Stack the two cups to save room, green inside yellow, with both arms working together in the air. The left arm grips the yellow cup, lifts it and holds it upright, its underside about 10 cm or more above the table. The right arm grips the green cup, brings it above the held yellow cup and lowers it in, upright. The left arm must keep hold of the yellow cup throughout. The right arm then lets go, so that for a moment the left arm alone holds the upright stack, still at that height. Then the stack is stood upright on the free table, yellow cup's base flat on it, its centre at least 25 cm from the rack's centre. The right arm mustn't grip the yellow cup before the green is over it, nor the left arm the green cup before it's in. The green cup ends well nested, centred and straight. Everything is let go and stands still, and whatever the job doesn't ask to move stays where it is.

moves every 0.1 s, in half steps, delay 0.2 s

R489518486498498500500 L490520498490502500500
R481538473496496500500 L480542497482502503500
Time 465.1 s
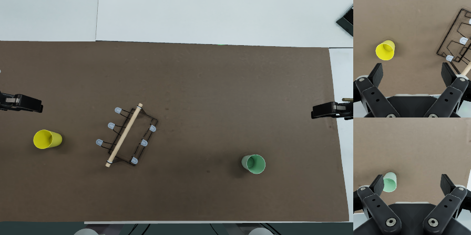C582 R611636269505600497600495495088e603578152 L401633275500600498600500492088e400580158

R468558455496492500500 L468562497472504503500
R462568443496490502500 L460574502468506505500
R457570434498490502500 L454576506464506507500
R470546443500492502500 L462550510474506507500
R470544439500492502500 L462548510474506507500
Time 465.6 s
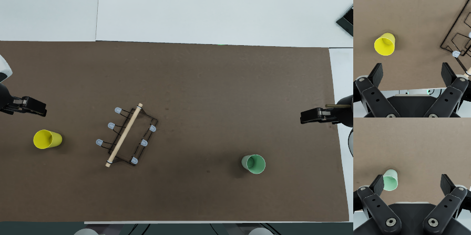C582 R606646265505600493600495499088e603578150 L397644272499598483600499492088e400582165

R465546437500492502500 L460546508472506507500
R459556434500490502500 L452554504468508507500
R468544445500492502500 L462540508476506507500
R468548443500494504500 L460546510474506507500
R466550441500494504500 L458550508470506507500
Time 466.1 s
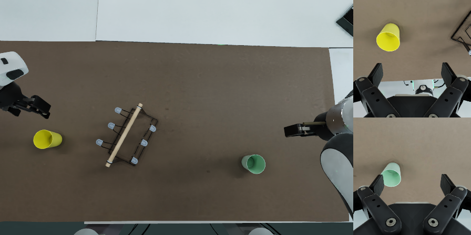C582 R600655255505599490600495504088e603577144 L391656272497594466599500489088e399588178

R459560436500492504500 L452558506466508507500
R466546447502494504500 L462544510474506507500
R464548445500494506500 L460548512474506507500
R462550443500494506500 L460552508472508507500
R457560438500494506500 L454556504468508507500
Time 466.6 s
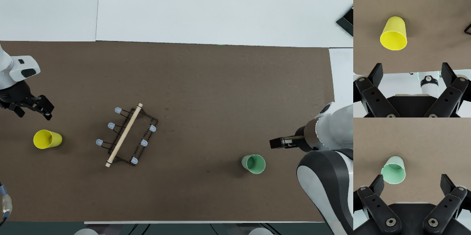C582 R595665247506599488599495509088e602576139 L385667272494586450599500488088e397597190

R466546449500494506500 L464542505476506507500
R466550449500494506500 L464548505474506507500
R466554447500494506500 L462552502472506507500
R466560447500494506500 L460554500470508507500
R470548453500494506500 L466546503476506505500
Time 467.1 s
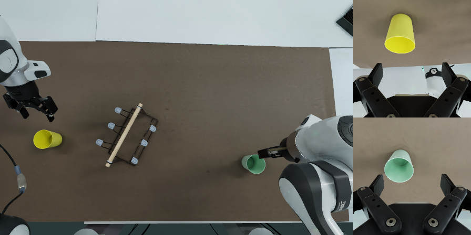C582 R589676240506599485599496514088e602576136 L380678271490576436599500485088e397609201

R476544461500496506500 L472542501478506505500
R483538467500496506500 L476532499480506505500
R485536473502496506500 L480524495482506505500
R487532476502496506500 L482520497484506505500
R487528478502496508500 L482514497486506505500
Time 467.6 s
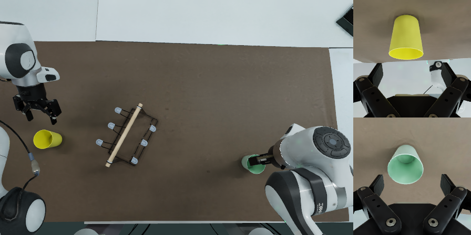C582 R586686234506598483598497517088e602576135 L376688269488566425599499483088e396621209

R487522482502498508500 L484510499488506504500
R487518484502498506500 L484508499490506504500
R487516486502498506500 L486506499492504504500
R487516486500496506500 L486506499492504504500
R487518486500496506500 L486506499492506504500
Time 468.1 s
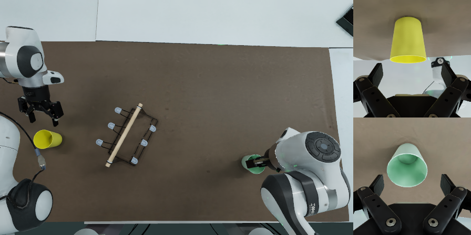C582 R586690232506598482598497518088e602576135 L375692268487560421598498483088e396627212

R488514490500498506500 L486502501492506504500
R488510492502498506500 L488498500494506504500
R488506494502498506500 L490494502496504504500
R488504496502500506500 L492492502498504504500
R488502496502500506500 L492490502498504504500
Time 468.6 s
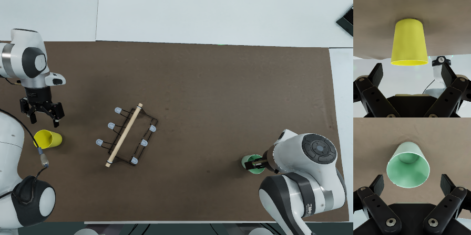C582 R585692230506598482598498519088e602576135 L374694267487558420598498482088e396629213

R488502496502500506500 L492490502498504504500
R492502496 L492492502
R498500496 L496496502
R500498496
R502496498
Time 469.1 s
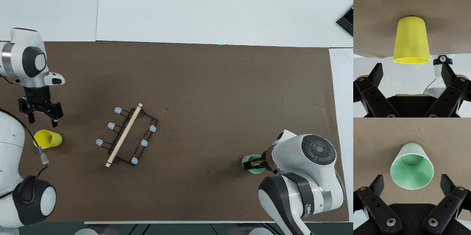C582 R584693230504598483598500520088e602576135 L373693267485558420598500481088e396630213

R504496498
R504496498
R504496498
R504498498
hold
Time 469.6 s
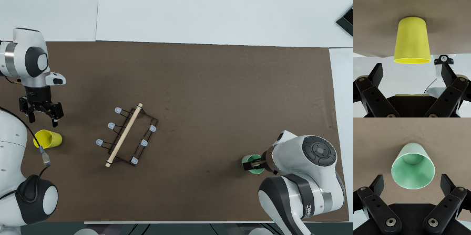C582 R583692230503599483598500520088e602576135 L373693268484557419598500480088e396631213

hold
hold
hold
hold
R500510500 L500514494
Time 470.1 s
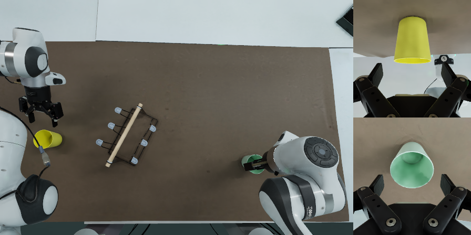C582 R584692230503599483598500520088e602576134 L373693268484557419598500480088e396631213

R500518498 L497530486
R500526496 L495544478
R500532496 L495552470
R500534498 L494548458
R500536498 L496538452
R500534500 L498526446
R500532502 L500514446
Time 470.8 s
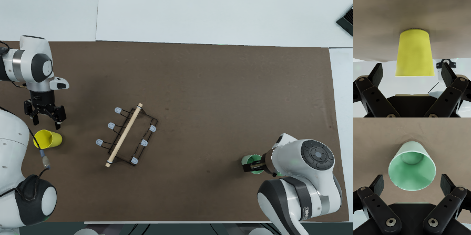C582 R584696228503599484598500520088e602576134 L371703265483556419598499479088e396628212

R498530504 L502508450
R498524508 L504504460
R498524508 L505502464504496502500
R498522508 L505504468504496502500
R498522508 L505504468504496502500
